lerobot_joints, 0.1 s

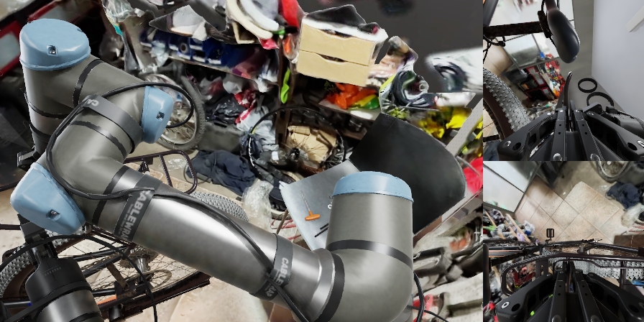R joints -39 -113 -46 -92 99 52, 520 247 673, 11 35 -93, 3 -94 -35, 11. L joints -52 -57 -142 21 68 -75, 446 307 685, 95 30 4, 4 -27 96, 11. Camera 84 51 1184, 55 -22 -80, -37 -93 0
{"right_j1.pos": -38.6, "right_j2.pos": -112.7, "right_j3.pos": -45.9, "right_j4.pos": -91.5, "right_j5.pos": 99.1, "right_j6.pos": 51.7, "right_grip.pos": 12, "left_j1.pos": -51.7, "left_j2.pos": -57.0, "left_j3.pos": -142.5, "left_j4.pos": 20.6, "left_j5.pos": 67.7, "left_j6.pos": -74.8, "left_grip.pos": 12}

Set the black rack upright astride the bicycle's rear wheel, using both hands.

{"right_j1.pos": -38.1, "right_j2.pos": -113.6, "right_j3.pos": -46.3, "right_j4.pos": -90.9, "right_j5.pos": 98.8, "right_j6.pos": 52.7, "right_grip.pos": 0, "left_j1.pos": -48.5, "left_j2.pos": -57.4, "left_j3.pos": -144.0, "left_j4.pos": 21.8, "left_j5.pos": 64.4, "left_j6.pos": -77.4, "left_grip.pos": 0}
